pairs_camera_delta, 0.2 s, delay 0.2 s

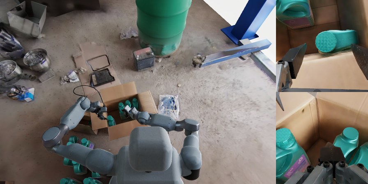R -148 167 1469, -66 -12 74, 58 -70 41, 0. L -276 211 1433, 45 43 79, 10 85 -52, 69. Camera 1610, -2 -52 -86

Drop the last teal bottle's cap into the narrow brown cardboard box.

R: position x=+0 y=+0 z=+0 rotation rx=+0.0 ry=+0.0 rz=+0.1 | L: position x=+8 y=+11 z=+23 rotation rx=+0.2 ry=+0.1 rz=-0.1 grip=+1
